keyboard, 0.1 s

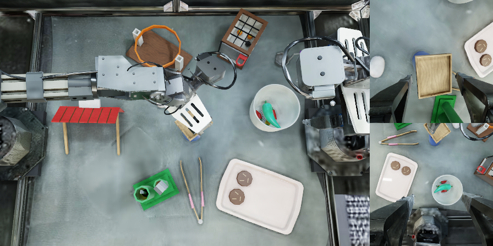R 216 474 143, -35 94 -2, -5 0 100, 65. L 32 684 164, 36 93 -2, 60 -25 -76, 64. Camera 845, 2 98 21, 100 -2 0

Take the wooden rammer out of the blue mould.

L> f4
